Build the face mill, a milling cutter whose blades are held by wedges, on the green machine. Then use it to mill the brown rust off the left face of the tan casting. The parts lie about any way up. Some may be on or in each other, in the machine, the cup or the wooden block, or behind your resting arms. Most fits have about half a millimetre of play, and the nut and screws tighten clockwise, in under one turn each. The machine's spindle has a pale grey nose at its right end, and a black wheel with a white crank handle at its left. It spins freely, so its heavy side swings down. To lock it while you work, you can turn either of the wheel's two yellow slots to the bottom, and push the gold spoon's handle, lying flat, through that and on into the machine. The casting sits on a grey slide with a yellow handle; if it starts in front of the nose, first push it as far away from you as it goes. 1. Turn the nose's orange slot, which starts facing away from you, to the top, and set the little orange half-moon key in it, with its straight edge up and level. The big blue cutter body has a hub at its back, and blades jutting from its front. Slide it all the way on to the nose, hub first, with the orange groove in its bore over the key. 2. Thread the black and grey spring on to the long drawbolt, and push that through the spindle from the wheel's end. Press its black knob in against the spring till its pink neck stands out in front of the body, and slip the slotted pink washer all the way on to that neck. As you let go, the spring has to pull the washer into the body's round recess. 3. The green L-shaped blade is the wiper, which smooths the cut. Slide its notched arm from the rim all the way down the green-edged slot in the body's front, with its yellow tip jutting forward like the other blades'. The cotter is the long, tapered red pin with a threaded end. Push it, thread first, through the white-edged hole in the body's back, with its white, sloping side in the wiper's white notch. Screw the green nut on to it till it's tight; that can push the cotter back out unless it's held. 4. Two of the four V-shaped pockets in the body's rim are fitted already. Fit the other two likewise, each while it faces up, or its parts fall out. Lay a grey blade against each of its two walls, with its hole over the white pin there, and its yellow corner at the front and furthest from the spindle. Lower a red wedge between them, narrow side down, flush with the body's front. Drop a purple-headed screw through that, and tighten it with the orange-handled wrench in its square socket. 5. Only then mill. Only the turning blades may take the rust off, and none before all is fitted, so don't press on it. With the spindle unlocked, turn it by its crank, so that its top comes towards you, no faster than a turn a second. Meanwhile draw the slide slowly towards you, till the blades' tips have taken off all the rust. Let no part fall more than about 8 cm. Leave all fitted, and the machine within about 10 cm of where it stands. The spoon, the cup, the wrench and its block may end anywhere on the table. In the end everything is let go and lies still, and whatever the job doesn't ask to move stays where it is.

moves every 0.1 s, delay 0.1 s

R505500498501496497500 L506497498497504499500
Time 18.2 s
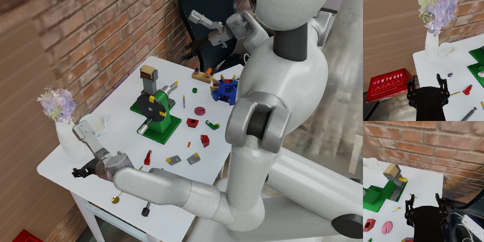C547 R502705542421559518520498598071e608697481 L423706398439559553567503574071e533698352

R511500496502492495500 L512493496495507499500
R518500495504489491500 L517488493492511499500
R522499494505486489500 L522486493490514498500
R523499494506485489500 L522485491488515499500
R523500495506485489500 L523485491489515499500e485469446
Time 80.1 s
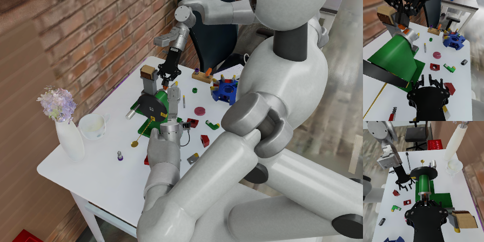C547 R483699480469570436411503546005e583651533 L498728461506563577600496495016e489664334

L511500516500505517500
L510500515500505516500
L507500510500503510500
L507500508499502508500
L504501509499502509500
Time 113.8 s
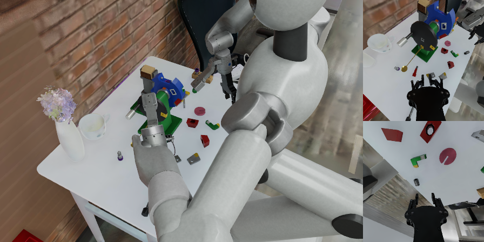C547 R550726487524597492458518589044e585618536 L480710424496576565597489519016e501636308

R505507488508494501500
R502507488509495502500
R504507486508493501500
R505506489507494501500e474508491
R504504493504496501500e487511496
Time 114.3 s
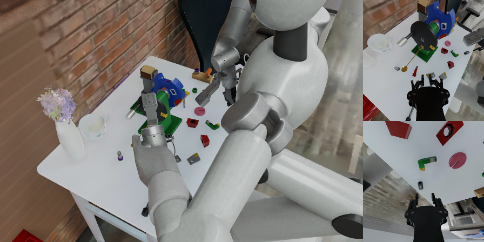C547 R552729480521597509450503586044e566615531 L480710424496576565597489519016e501636308

R503504491502498500500
R501503494503498501500
R501503494503497501500
R502503494503498501500e490511496
R502503494504498501500e490513496
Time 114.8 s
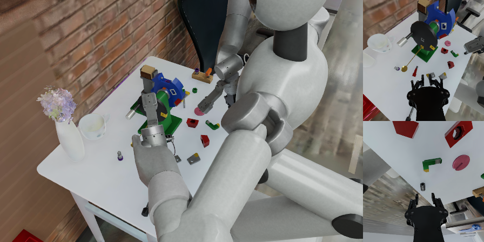C547 R553731477519597517446496584044e558619528 L480710424496576565597489519016e501636308

R503504492503498500500
R502502495
hold
hold
hold
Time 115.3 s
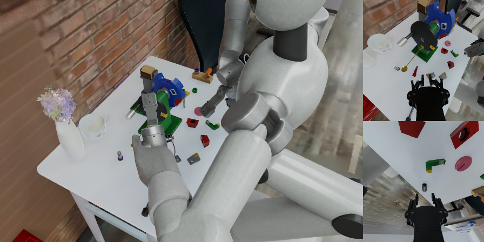C547 R554732475519596519444494583044e555623526 L480710424496576565597489519016e501636308

R500509502
R501516503
R503518502500502500500
R503510501e505514504
R503508501e507513505
R502509502
